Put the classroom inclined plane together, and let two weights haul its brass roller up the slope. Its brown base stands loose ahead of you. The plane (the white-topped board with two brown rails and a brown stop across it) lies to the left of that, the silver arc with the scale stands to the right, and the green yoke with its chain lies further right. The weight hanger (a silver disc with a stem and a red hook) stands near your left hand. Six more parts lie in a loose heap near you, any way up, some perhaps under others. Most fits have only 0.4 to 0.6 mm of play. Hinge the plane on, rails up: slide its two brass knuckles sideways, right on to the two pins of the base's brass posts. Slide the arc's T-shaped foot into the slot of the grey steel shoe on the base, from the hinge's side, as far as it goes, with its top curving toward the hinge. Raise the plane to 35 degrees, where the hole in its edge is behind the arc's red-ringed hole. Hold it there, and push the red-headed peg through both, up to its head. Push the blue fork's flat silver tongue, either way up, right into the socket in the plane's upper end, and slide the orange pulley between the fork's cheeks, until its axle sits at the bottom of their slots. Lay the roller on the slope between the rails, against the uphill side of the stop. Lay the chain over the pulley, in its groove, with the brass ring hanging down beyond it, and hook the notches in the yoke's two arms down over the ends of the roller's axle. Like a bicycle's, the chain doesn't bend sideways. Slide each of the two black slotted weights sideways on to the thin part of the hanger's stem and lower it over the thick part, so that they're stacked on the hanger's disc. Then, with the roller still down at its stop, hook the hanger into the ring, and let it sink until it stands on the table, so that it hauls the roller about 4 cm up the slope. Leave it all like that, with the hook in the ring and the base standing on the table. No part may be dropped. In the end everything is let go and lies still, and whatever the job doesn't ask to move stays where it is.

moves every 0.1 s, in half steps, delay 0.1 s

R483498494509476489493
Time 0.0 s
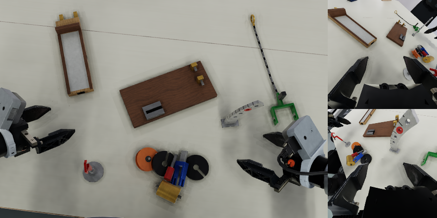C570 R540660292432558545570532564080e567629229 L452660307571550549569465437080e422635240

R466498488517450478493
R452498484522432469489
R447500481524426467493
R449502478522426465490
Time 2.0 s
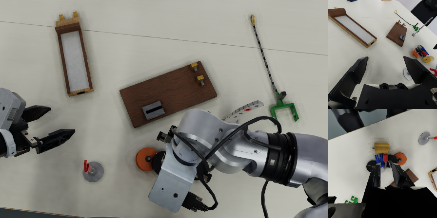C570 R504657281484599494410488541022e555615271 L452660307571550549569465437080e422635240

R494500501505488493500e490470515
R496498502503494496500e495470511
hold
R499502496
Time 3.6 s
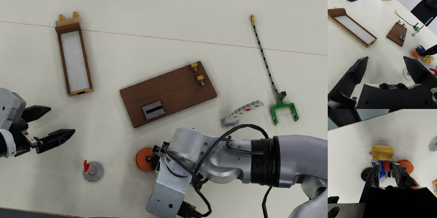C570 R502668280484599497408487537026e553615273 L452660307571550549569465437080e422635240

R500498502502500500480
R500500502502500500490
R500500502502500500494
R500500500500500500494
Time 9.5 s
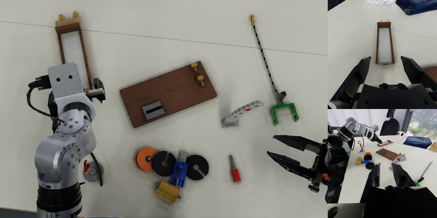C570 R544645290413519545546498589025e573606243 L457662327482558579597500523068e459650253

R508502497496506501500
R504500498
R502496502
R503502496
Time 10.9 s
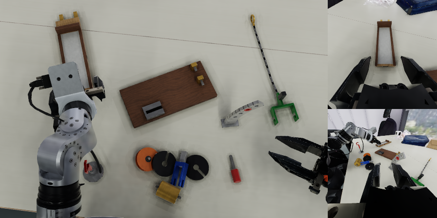C570 R545645290414519548549501587025e573606242 L457665329481558580597499524068e458650253

L494532513
L495518507
L496504501
L498500498
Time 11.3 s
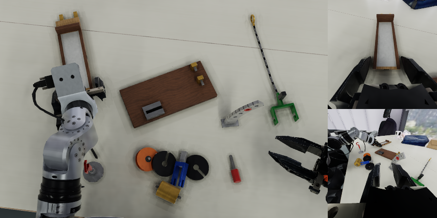C570 R545645290414519548549501587025e573606242 L456670331481558579597499524068e457650253

L498500498500500502474
L498500498500500502474
L498500498500498502485
L496500499500498502491
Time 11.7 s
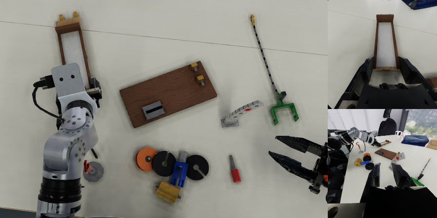C570 R545645290414519548549501587025e573606242 L456670331481558579597499524052e457650253

L498500498500500502491
L498500500500500502491
L498478500
L496456501
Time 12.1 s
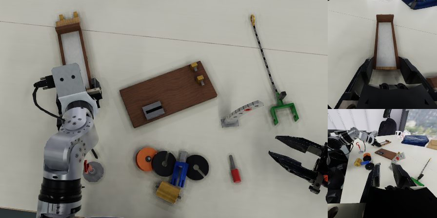C570 R545645290414519548549501587025e573606242 L456670331481558579597500524052e458650254

L498436500
L500430502
L506456499
L504480499
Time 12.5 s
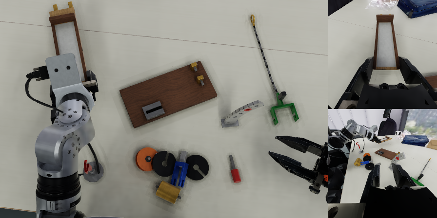C570 R545645290414519548549501587025e573606242 L455660331479557579597501524052e459649256

L504496499
L504496503
L504496503
L506496503
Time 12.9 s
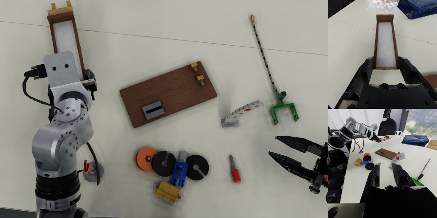C570 R545645290414519548549501587025e573606242 L455660330479558579597502524052e459649257

L504496503
L502496504
L502496502
hold
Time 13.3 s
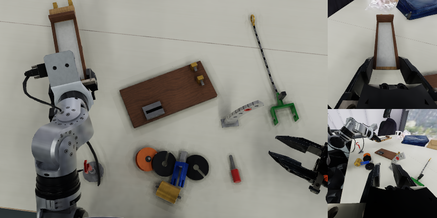C570 R545645290414519548549501587025e573606242 L456659331480558579597501524052e458649258

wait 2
R489514511488526504500 L512490496503528506490
R479526525478552505500 L525480493502554512490
R467536526471566508508 L537476487502574516490
R463542527469568510508 L548480482498580514490
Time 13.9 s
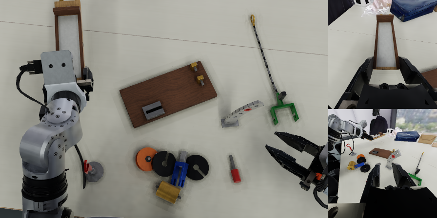C570 R544647293426522563566507575026e573604240 L457656331492555583600505506052e451648258

R463540527469570510509 L544482478498580514490
R463540527469570510505 L540480479498578514490
R464534521473560510507 L540480481498578512490
R466530516477550509505 L538478483500576512490
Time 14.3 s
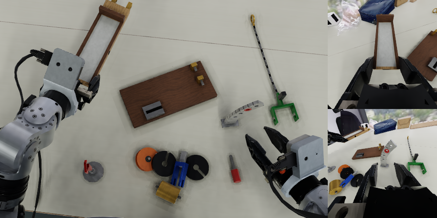C570 R540654299459534585591520537037e573604240 L464652328528556578589515457052e434640260

R475518511483536506500 L534476485498574514490
R477510509489524505500 L534470485498574516490
R483502506494514503500 L542458481481562525490
R484502504497508504500 L548452478468550534490
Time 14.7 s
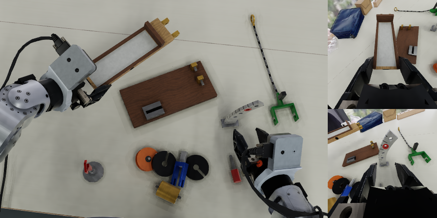C570 R537659301479543588596524511041e573608243 L474645324557563552552521417052e427624268

R486498504 L551452471449524545490
R486496502 L544466462434504553490
R486494500 L524490469441490546490
R486494500 L505512479454484536490
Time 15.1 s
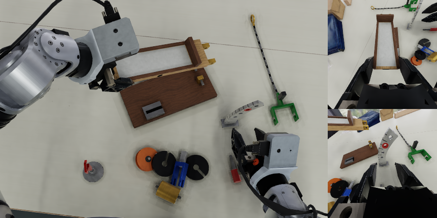C570 R537659301481543588597524509041e572609244 L486634320546584527532512406052e435609284

R486494500 L495518493471484522490
R490496501 L502502500483488512490
R494496501 L499496504491490505490
R496498501 L501492504494492501490
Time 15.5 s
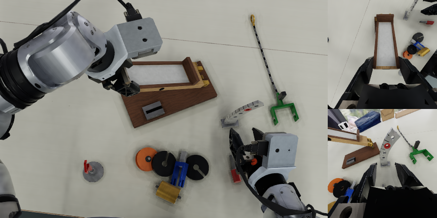C570 R536659301480543588596525509041e572610244 L487637317531594513535502406052e443601289

R496498499 L499490508498494496490
L501488510501494496490
L501486510501494494490
L501486510503494494490
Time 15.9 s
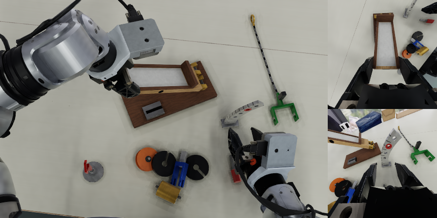C570 R535658301479542588596526510041e572610244 L487637316529595511536500407052e444600289

L499488508501496496490
L499492506
L498498502
hold
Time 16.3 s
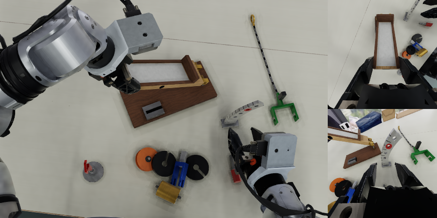C570 R535658301479542588596526510041e572610244 L487636317531594512538500407052e444600289

hold
L502508500
L502516498
L503522496498500498490
L505522495
L506520497
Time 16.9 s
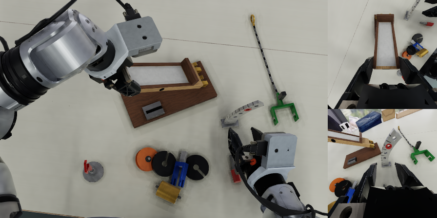C570 R535658301479542588596526510041e572610244 L487639317532594511538498408052e444602289

L504520498
L500514500
L502510500e496494499
L502504502e496486499
